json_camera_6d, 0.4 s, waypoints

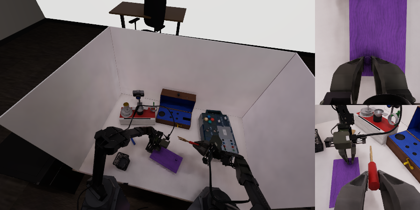R 212 220 763, -72 -17 67, 61 -60 51, 13. L 11 305 944, 29 73 62, -49 67 -56, 12. Camera 987, 3 -63 -78
{"right": {"position": [0.212, 0.220, 0.763], "rotation": [-0.321, -0.781, -0.536, 0.614, -0.602, 0.510], "gripper": 0.013}, "left": {"position": [0.011, 0.305, 0.944], "rotation": [0.820, 0.148, -0.553, -0.495, 0.668, -0.555], "gripper": 0.012}}

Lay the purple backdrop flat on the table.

{"right": {"position": [0.212, 0.220, 0.763], "rotation": [-0.315, -0.785, -0.533, 0.616, -0.596, 0.514], "gripper": 0.000}, "left": {"position": [0.014, 0.313, 0.951], "rotation": [0.811, 0.151, -0.566, -0.510, 0.658, -0.554], "gripper": 0.000}}
